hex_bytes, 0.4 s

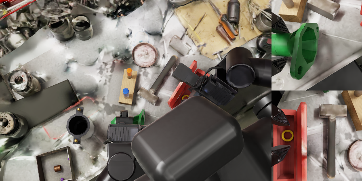R 193 1145 234, -17 98 11, 55 0 84, 45. L -44 1171 139, -5 97 25, -3 25 -97, 50. Camera 1203, 0 98 22, 100 0 0

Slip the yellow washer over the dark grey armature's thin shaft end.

8008008008008008008E480180D841800800800EE7
